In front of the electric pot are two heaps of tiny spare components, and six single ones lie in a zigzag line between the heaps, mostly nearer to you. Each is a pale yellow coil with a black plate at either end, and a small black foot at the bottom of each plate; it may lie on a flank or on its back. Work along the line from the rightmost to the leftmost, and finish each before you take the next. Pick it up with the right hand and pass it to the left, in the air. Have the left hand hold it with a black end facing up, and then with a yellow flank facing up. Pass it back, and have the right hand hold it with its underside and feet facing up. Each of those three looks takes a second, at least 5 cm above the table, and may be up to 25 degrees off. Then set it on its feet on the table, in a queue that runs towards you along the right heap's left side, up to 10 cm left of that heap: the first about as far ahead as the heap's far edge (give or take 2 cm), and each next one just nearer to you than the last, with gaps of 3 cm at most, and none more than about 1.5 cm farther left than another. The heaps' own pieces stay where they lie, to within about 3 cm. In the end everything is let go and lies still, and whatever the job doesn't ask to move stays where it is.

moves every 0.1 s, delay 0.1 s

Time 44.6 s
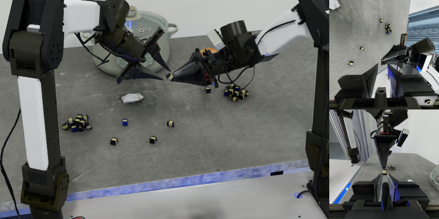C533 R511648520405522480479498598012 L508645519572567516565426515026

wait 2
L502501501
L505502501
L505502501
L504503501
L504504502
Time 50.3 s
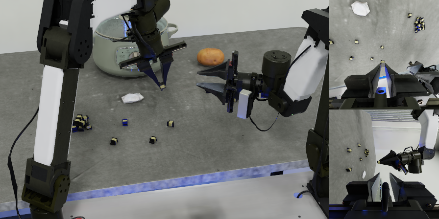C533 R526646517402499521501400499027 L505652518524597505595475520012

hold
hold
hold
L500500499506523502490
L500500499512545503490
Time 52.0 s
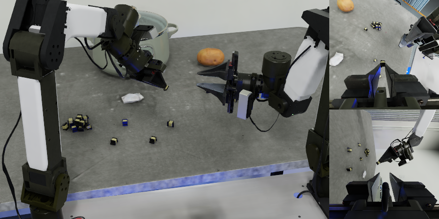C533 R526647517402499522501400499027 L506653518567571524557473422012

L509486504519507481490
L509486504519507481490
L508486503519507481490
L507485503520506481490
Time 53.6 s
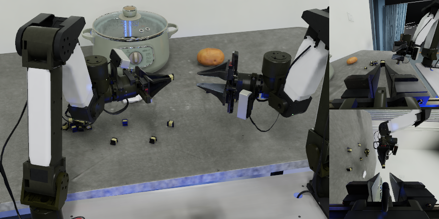C533 R526647517402499522501400499027 L510648521592501539539500408012

L501497498
L501498499
R493500502
R486500503
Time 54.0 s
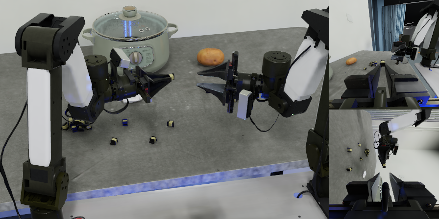C533 R525647517402499521501400499027 L510647520592500538538500408012

R489499504
R491499504
R490499503
R490499503
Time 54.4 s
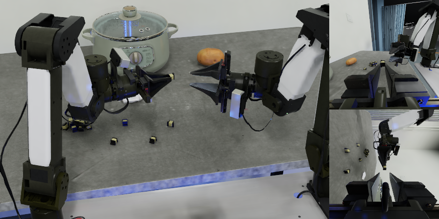C533 R521647518402499521501400500027 L510647520592500538538501408012

R491499503
R495499503
R495499502
R493499502
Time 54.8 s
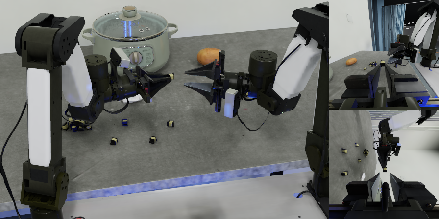C533 R518647518402500521501400500027 L510647520592500538538501408012

R492499503
R494499503
R497499502
hold
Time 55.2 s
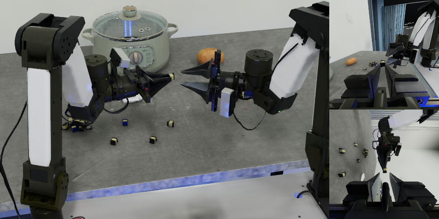C533 R516647519402500521500400500027 L510647520592500538538501408012

hold
hold
R497499501
R494499502
R495500501
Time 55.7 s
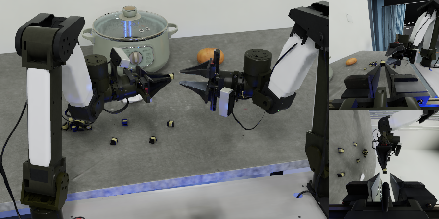C533 R515646519402499521501400500027 L510647520592500538538501408012

R495500501
R494500501
R494500502
R495500502
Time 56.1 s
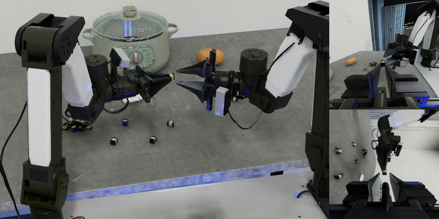C533 R512647520402499521501400500027 L510647520592500538538501408012

R495499501
R496500501501501500473
R498500501501501500473
R500500500501500500487
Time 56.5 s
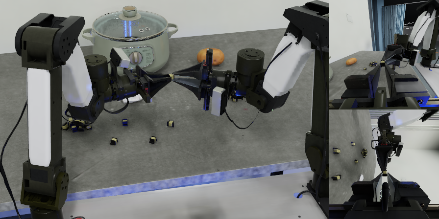C533 R511647520402499522500400500012 L510647520592500538538501408012

R500499500500500500489
R500499501500500500489
R500500500500500500489
hold
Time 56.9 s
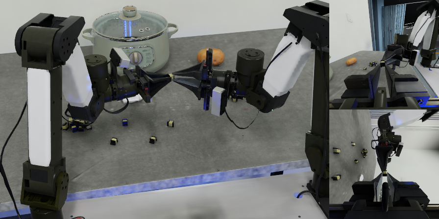C533 R511647520402500522500400500012 L510647520592500538538500408012

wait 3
L499500500500500500515
L500500500500500500515
L500500500500500500511
hold
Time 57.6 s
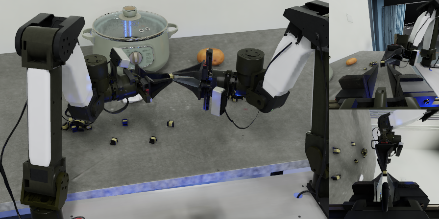C533 R511646520402499522500400499013 L510647520592500538538501408025

hold
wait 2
L496500498
L493500497
L486500494
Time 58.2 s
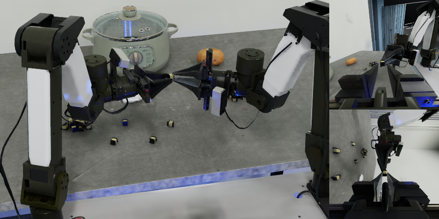C533 R511646520402499522500400499013 L508647519592500538538500408025

L481499492
R501491503507501502490 L479499490
R501483505513502503490 L481499490
R501474507517503504490 L485500492
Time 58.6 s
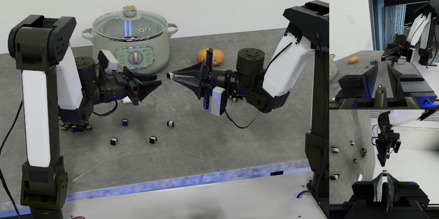C533 R511644520403496522502400493013 L501647517592500539539501408025

R502470508518504504490 L489499494
R502469509518505503490 L494499496
R502471509518506503490 L498500498
R502474509517506503490
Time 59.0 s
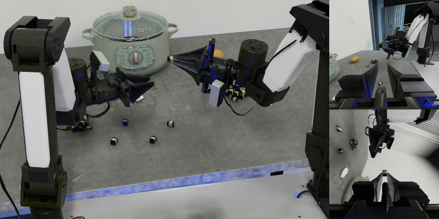C533 R512633523404486525506405471013 L499647515592500538538501408025

R503476509517506503490
R502483506512504502490
R502485505511505502490
R502484506512505502490
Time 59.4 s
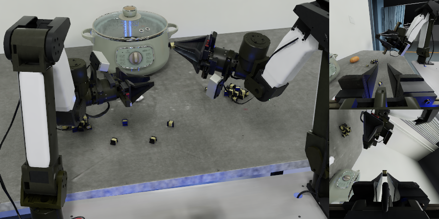C533 R512627525406480527506411456013 L499647515592500538538501408025

R501485505511505502490
R501487504511505502490
R501488504510505501490
R501488504510505502490
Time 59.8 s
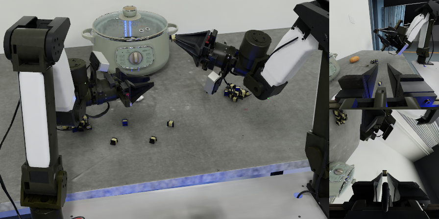C533 R513622526408474530505418443013 L499647515592500538538501408025

R501491503508504501490
R501491503509504501490
R501490503510505502490
R501489504511506502490
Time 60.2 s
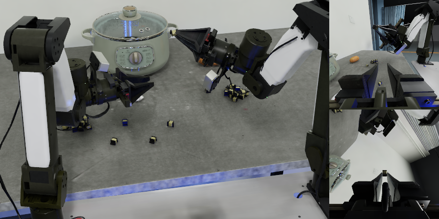C533 R513620527410470531504424436013 L499647515592500538538501408025

R501492503529512494490
R500495502546518487490
R500498502556521482490
R500497501559523481490
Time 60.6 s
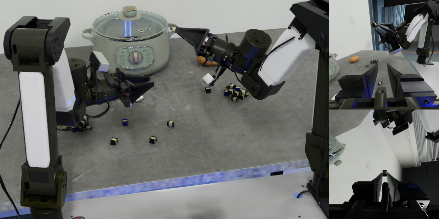C533 R513619527411467532482461410013 L499647515592500538538501408025

R500497500539515488490
R500497501518507495490
R500498501505502499490
R500497501
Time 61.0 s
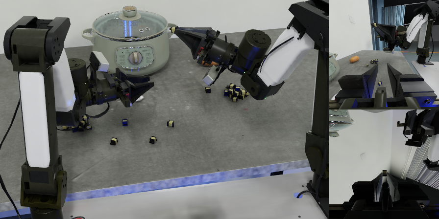C533 R513618527411467532468494405013 L499647515592500538538501408025

R500497501
R500498501
hold
hold
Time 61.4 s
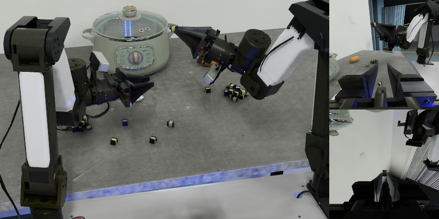C533 R513618528411466532468495405013 L499647515592500538538501408025

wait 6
R500500500480492507490
R500499500459484514490
R500500500446479518490
R500500500442478520490
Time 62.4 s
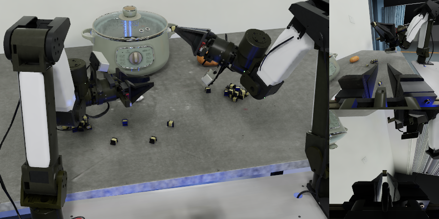C533 R513617528411466531485456411012 L499647515592500538538501408025

R500501499440477520490
R500501500440477520490
R500503501440477520490
R500503501440477519490
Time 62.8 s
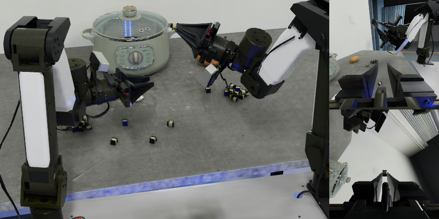C533 R513617528411465531527408473013 L499647515592500538538501408025

R500503500440477519490
R499503500439477520490
R503512505452488512490
R507520511466499503490
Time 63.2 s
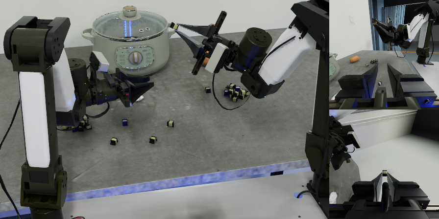C533 R514618528412466532544417534013 L499647515592500538538501408025

R511529516474505498490
R514534520476507496490
R516535521477508497490
R516534521478508498490
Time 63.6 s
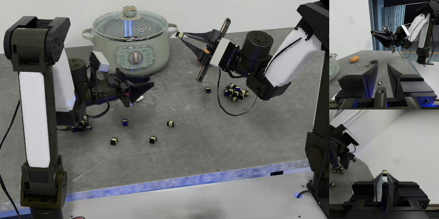C533 R519629535415482549546430554013 L499647515592500538538501408025

R517533520478508498490
R517532520478509499490
R516531518479510499490
R516530518479510500490
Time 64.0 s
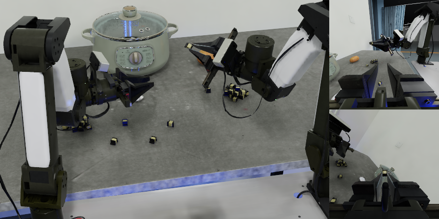C533 R524638541420495560551442563013 L499647515592500538538501408025

R516530517479511500490
R515529516480512501490
R514527516481512501490
R514526516481513502490
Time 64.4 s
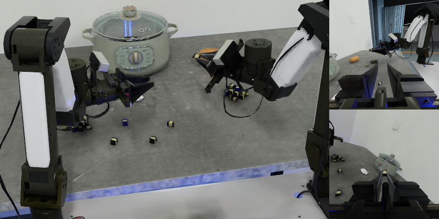C533 R530650548431513571562460567013 L499647515592500538538501408025

R514525515482513502490
R513525514482514502490
R512524513483515503490
R511524511483515503490
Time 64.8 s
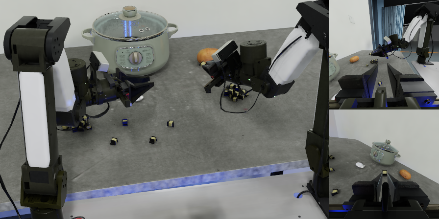C533 R535657553443525578573473562013 L499647515592500538538501408025

R510523510484515503490
R509522510484516503490
R508522509485516503490
R508522507486517504490
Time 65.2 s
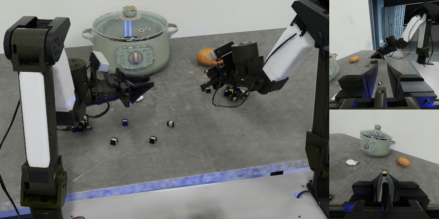C533 R538665557458539582585487551013 L499647515592500538538501408025

R507521506487518504490
R507519506487518504490
R506518506488519503490
R506518505488519503490
